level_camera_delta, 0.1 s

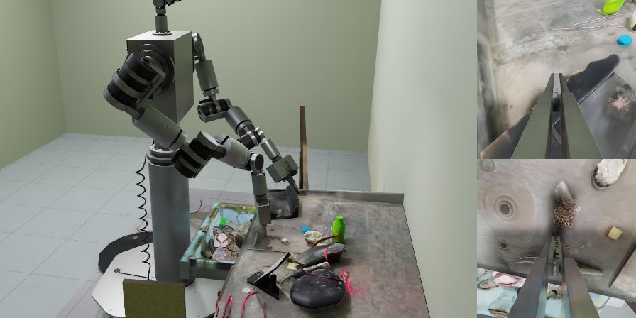R 100 905 1665, 12 99 1, 8 0 -100, 3. L 250 849 1935, 55 75 -38, -57 0 -82, 0. Camera 922, 0 34 94, 100 0 0

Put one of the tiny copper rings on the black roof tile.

R500490507501498498497 L506511497500500500500
